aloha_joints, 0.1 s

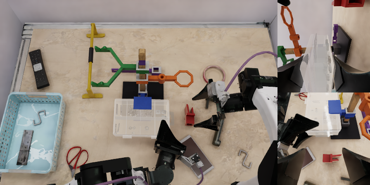R joints -4 95 70 -75 -69 -101, 277 -177 173, 0 94 -35, 100 0 0, 88. L joints -79 130 51 77 -61 90, 244 -76 94, 95 -31 -2, -1 3 -100, 51. Camera -7 1 983, 40 2 -92, 0 -100 -2
[-1.375, 2.269, 0.890, 1.348, -1.060, 1.574, 0.58, -0.062, 1.649, 1.218, -1.311, -1.209, -1.765, 1.00]

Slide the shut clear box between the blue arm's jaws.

[-1.375, 2.270, 0.890, 1.349, -1.060, 1.577, 0.88, -0.062, 1.649, 1.218, -1.311, -1.209, -1.765, 1.00]
